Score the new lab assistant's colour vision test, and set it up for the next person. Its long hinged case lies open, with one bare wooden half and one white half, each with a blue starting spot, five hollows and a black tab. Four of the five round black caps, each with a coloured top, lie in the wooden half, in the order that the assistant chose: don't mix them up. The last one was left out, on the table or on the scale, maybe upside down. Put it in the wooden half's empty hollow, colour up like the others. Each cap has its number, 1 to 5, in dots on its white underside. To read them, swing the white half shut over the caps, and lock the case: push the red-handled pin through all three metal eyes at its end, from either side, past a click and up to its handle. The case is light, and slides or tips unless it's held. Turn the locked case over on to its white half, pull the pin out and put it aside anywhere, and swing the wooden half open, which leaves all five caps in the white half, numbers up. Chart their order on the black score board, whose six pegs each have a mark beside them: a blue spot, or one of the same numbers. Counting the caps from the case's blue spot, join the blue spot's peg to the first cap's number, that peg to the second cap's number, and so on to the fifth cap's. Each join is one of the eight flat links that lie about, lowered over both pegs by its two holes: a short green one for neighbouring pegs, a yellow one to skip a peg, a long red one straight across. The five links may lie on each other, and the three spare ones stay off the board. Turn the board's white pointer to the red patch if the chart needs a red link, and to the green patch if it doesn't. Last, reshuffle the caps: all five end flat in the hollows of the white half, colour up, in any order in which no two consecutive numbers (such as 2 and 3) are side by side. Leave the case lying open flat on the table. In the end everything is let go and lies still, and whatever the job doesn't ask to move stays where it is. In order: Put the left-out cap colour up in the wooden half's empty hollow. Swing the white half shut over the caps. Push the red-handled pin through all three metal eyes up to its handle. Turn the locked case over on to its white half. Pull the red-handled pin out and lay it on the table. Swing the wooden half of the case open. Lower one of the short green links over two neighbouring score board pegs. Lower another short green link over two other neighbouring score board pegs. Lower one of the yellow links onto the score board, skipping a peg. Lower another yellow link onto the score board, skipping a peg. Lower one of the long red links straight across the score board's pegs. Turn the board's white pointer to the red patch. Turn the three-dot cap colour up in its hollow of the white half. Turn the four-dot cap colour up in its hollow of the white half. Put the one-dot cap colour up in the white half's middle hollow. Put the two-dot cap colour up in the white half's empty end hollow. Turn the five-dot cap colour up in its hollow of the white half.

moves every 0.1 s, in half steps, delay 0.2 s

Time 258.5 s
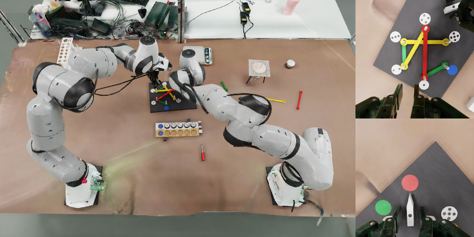C563 R513820454501600500441501419040e567715352 L467794450500600500558500419022e404670364

R498398470499490502500
R498406443499482502500
R504430428497476501500
R511460409497470501500
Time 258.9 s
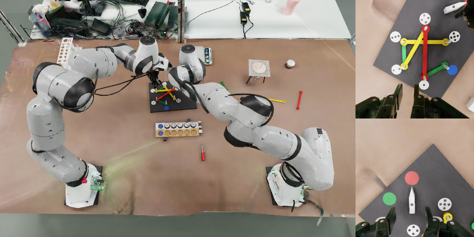C563 R512810454501600501441502419050e567711350 L467794450500600500558500419022e404670364

R517484403498464499500
R519496404500462500500
R518500401500460500500
R516498400500460500500
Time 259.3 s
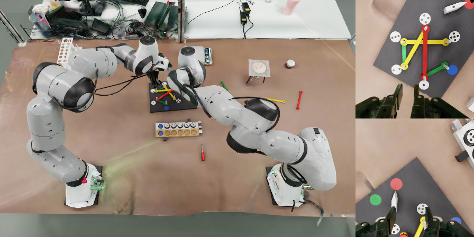C563 R511805441501600500451500413050e568703340 L467794450500600500558500419022e404670364

R515496402502458501500
R512492403502458501500
R512492403501458503500
R511492402501458503500e546428459
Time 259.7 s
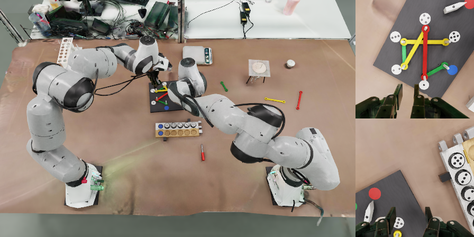C563 R512807426502600500467500406050e569697330 L467794450500600500558500419022e404670364

R511492406501458503505
R508494412501460503505
R503494420498464504505
R501492433500468504500
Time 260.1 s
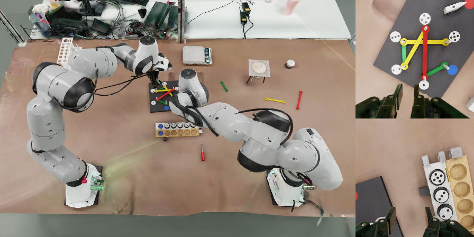C563 R513809412503600501483501402053e572691322 L467794450500600500558500419022e404670364

R498490452500474504500
R497494467500478504500
R497498476500482504500
R495502484500482504500
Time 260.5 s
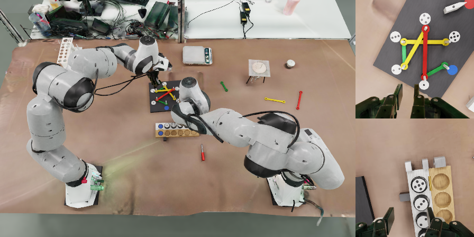C563 R514810402503600500493501400056e575688317 L467794450500600500558500419022e404670364

R495502488500484504500
R491500486502484505500
R490500488502486505500
R489500487501486507500
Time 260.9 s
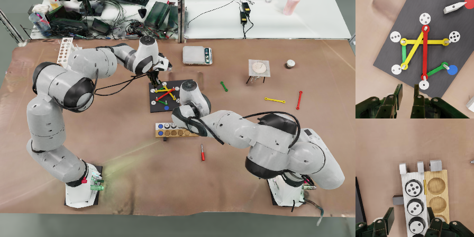C563 R514813400503600500497500400056e575687316 L467794450500600500558500419022e404670364

R488496489499486506500
R488492494499488506500
R487488495501490507500
R486486497501490507500
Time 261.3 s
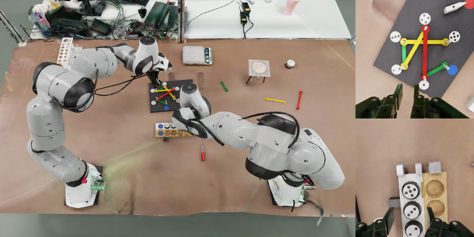C563 R515815398504600501499501400056e575687316 L467794450500600500558500419022e404670364

R486486497501490507500
R486486497499490506500
R488486496499492506500
R494488499498496504500
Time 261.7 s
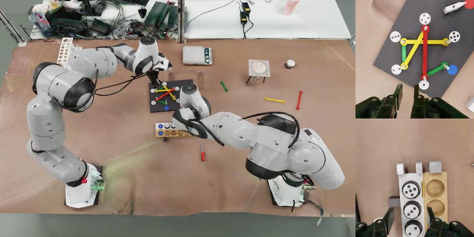C563 R514815398503600501501501400055e575687316 L467794450500600500558500419022e404670364

R499492502
R503496504
R503500504
R503504504
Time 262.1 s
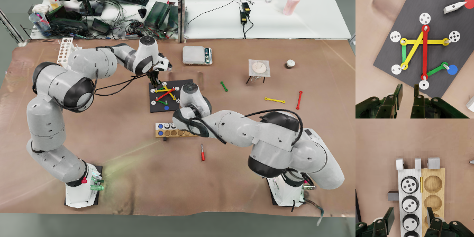C563 R513813398500600500503500400055e577685317 L467794450500600500558500419022e404670364

R502506501
R500504500
hold
R501502503
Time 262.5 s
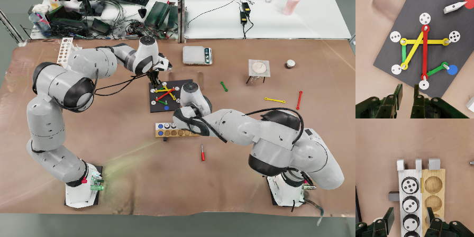C563 R513813398500600500504500400055e577685318 L467794450500600500558500419022e404670364

R501502503
R501502503
R501502503
R500516504
R500528504
R500540504
R498548508
R497540510
R493530510
